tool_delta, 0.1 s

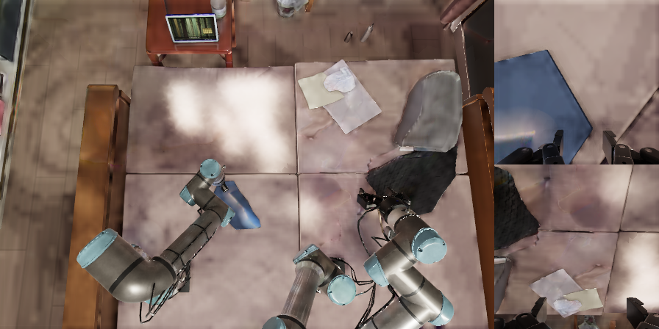R 442 947 69, 0 86 51, -100 2 -3, 88. L -113 1357 136, 5 100 -7, -58 9 81, 47. Camera 1387, 1 99 16, 100 -1 0

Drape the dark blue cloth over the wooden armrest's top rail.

L502502504500500500489
